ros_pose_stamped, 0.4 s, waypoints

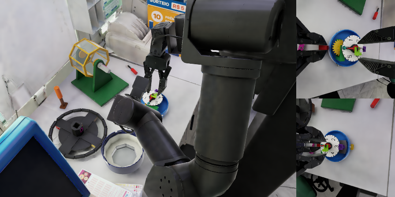R 238 -10 104, -4 28 -96, -100 -7 2, 36. L 243 86 23, 0 -50 -87, -100 -1 0, 14. Camera -21 596 847, 27 -58 -77, -90 -43 0
right_pose: {position: {x: 0.2384, y: -0.0100, z: 0.1045}, orientation: {x: -0.723, y: 0.676, z: 0.111, w: 0.091}}
right_gripper: {position: 0.0364}
left_pose: {position: {x: 0.2433, y: 0.0863, z: 0.0234}, orientation: {x: 0.685, y: -0.682, z: 0.183, w: 0.181}}
left_gripper: {position: 0.0141}

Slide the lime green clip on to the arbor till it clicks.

right_pose: {position: {x: 0.2453, y: -0.0117, z: 0.0982}, orientation: {x: -0.723, y: 0.676, z: 0.106, w: 0.093}}
right_gripper: {position: 0.0368}
left_pose: {position: {x: 0.2434, y: 0.0860, z: 0.0236}, orientation: {x: 0.685, y: -0.682, z: 0.184, w: 0.181}}
left_gripper: {position: 0.0020}
